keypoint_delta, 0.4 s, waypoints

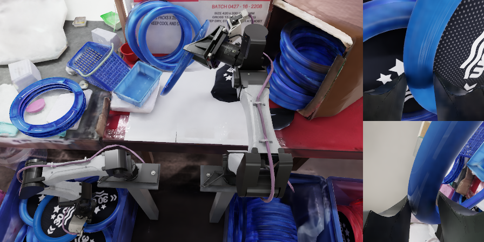R 13 480 561, -81 1 58, 24 92 32, 35. L -496 1206 257, -27 92 -29, -96 -25 10, 35. Camera 867, -2 84 54, 100 3 0

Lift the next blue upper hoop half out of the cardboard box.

R500499500509534513492470491 L497500499479493502519504498
